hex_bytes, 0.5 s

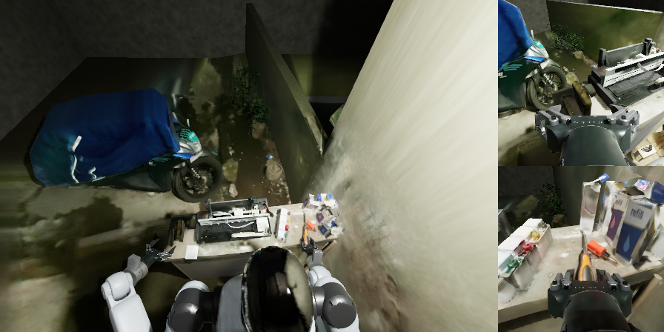R 377 1203 404, 10 57 81, 99 1 -13, 46. L -403 1091 338, 29 57 77, 94 -1 -35, 102. Camera 1226, 2 79 62, 100 -3 0

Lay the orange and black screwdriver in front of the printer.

7D68068388038097E6FFF800800800800800800000
